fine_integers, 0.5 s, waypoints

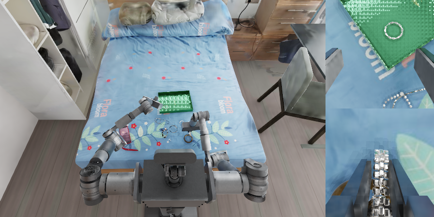R 494 -166 33, 13 2 -99, 9 -100 -1, 12. L 693 98 156, 50 -29 -81, -50 -86 0, 54. Camera -186 30 1382, 56 2 -83, -1 -100 -2
49366,-16640,3341,-31204,-1328,-2120,1187,69290,9776,15586,27522,-7428,8853,5439

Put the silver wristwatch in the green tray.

51053,-16565,8097,-31164,-1396,-2306,360,69225,9593,15459,27503,-7543,8792,5440
